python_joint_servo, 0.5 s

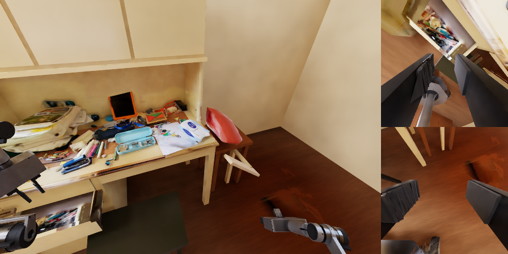R joints 118 -91 -58 -79 10 53 -9, 615 -399 -186, 51 1 -86, 0 -100 -1, 72. L joints 22 67 -118 -84 -4 134 -54, 594 601 79, 0 1 -100, 89 -47 0, 33. Base. Camera 252 -1 627, 82 0 -57, 0 -100 0
right.servo_j([2.067, -1.581, -1.021, -1.377, 0.175, 0.927, -0.164])
right.gripper.move(0.072)
left.servo_j([0.387, 1.164, -2.064, -1.473, -0.067, 2.334, -0.938])
left.gripper.move(0.033)
base.move(0.000, 0.000, 0.000)

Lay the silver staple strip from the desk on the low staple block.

base.move(0.024, -0.004, -0.043)
